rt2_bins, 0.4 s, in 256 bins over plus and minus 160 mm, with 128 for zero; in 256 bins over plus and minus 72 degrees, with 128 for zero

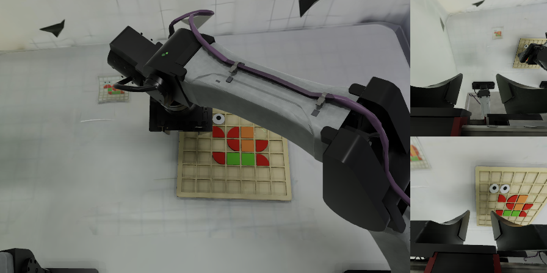R 283 66 66, 30 0 -95, -2 -100 -1, 55. L 276 351 310, 45 -2 -89, -1 -100 2, 87. Camera 6 11 682, 39 2 -92, 1 -100 -2

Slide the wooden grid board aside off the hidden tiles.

0 127 126 119 127 129 128 97 128 128 128 128 128 128 0
